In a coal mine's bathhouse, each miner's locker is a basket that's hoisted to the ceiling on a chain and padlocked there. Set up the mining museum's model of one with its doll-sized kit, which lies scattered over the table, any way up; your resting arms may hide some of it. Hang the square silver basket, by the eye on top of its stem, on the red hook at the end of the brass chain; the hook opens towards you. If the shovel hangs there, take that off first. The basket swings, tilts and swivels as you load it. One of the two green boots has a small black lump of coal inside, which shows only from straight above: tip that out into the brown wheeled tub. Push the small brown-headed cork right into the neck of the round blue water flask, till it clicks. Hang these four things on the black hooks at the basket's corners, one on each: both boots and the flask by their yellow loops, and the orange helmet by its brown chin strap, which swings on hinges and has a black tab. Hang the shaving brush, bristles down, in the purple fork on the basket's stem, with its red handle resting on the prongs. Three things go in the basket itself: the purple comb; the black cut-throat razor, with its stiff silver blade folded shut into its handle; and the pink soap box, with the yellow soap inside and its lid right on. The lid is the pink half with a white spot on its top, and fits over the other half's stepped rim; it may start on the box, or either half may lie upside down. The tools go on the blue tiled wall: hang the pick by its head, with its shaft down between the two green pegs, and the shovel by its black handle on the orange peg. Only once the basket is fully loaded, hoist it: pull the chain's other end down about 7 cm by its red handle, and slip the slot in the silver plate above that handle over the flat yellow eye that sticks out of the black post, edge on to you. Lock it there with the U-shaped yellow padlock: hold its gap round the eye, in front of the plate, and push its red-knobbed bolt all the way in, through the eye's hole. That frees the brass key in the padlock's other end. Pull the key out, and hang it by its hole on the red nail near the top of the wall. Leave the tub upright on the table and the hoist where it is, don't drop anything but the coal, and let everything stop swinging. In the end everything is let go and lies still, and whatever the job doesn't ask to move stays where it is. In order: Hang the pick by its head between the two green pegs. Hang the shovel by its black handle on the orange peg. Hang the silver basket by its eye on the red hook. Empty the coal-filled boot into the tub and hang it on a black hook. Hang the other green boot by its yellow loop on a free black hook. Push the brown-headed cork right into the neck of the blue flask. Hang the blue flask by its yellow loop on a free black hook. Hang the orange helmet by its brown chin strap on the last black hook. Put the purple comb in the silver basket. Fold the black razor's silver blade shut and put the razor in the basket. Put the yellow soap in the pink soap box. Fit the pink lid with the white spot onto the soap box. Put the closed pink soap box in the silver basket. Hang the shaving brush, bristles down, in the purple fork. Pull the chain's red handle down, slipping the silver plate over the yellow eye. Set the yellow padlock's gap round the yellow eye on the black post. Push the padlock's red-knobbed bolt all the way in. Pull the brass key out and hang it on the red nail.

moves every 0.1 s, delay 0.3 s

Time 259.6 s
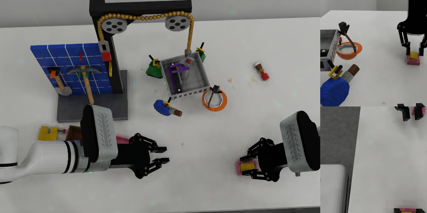C566 R542692300443582498496500600024e605577279 L500685305580557517520500402017e428589272

R510487502
R504495502
hold
hold
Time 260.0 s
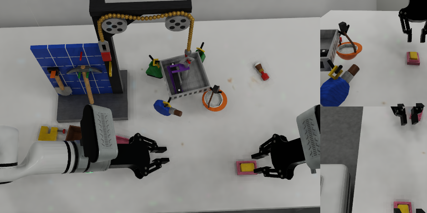C566 R547685300444583498496500600024e609572279 L500685305580557517520500402017e428589272

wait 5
L490500498495489501538
L479500497490479502538
L469502497488474502527
L466502500489472502508
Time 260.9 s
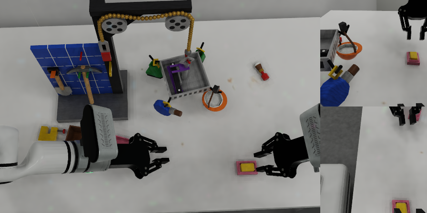C566 R548684300444583498496500600024e609571279 L500685305580557518522499403023e426589271

L467502497489472500500
L467503495489471499500
L468504494490472498500
L470506490491473497500e481519435
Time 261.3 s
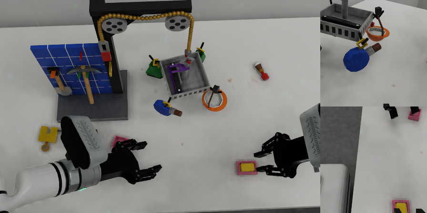C566 R548684300444583498496500600024e609571279 L489684304569562538558485420055e412587260

L477507493495478500500
L488507493496485500500
L492507495498485500500
L489508501503484505500
